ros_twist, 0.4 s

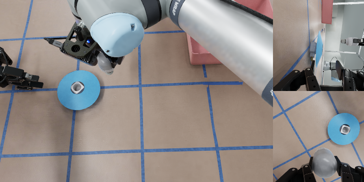R 534 90 218, 1 1 -100, 45 89 1, 50. L 551 355 69, -14 -98 -12, -1 -12 99, 50. Camera 179 -15 798, 40 3 -91, -2 -100 -4

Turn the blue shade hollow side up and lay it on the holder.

right_twist: {linear: {x: 0.000, y: -0.002, z: 0.000}, angular: {x: 0.00, y: 0.00, z: 0.00}}
right_gripper: {position: 0.009}
left_twist: {linear: {x: 0.000, y: 0.000, z: 0.000}, angular: {x: 0.00, y: 0.00, z: 0.00}}
left_gripper: {position: 0.050}
